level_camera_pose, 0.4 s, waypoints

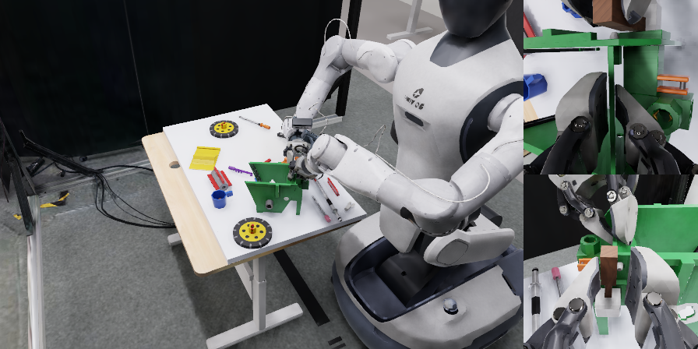R 118 840 1099, -8 -10 -99, -100 1 8, 20. L 104 849 1044, -36 75 55, 87 48 -9, 4. Camera 971, 0 63 78, 100 0 0
R530710525492490401400501508020 L526712511464575555587548491004

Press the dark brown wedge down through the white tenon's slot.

R530709525492489401400502508019 L526713510463576554587548491000
